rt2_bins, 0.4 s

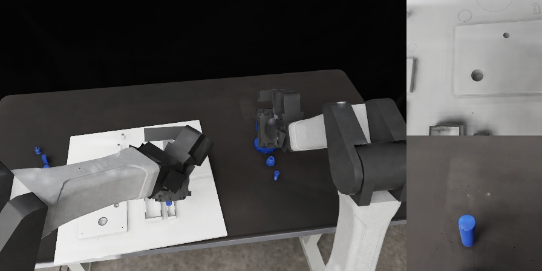R 470 -256 27, 78 -1 -62, -1 -100 -1, 30. L 300 27 75, 63 8 -77, 2 -100 -9, 11. Camera -117 0 707, 68 -9 -73, -14 -99 -1

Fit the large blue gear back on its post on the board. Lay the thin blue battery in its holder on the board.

0 128 128 128 128 128 128 255 127 127 117 128 129 129 255
